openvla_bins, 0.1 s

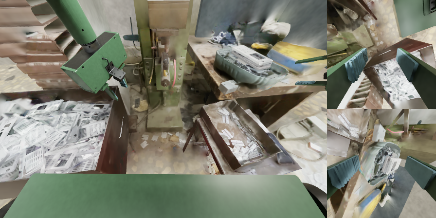R 562 -148 455, -43 -16 89, -43 -83 -36, 86. L -155 -65 387, 6 51 86, -37 81 -45, 54. Base. Head 0 50. Camera 1259, 0 -64 -77

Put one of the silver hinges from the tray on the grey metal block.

125 147 123 116 130 109 255 128 128 128 128 128 128 164 128 128 128 128 128
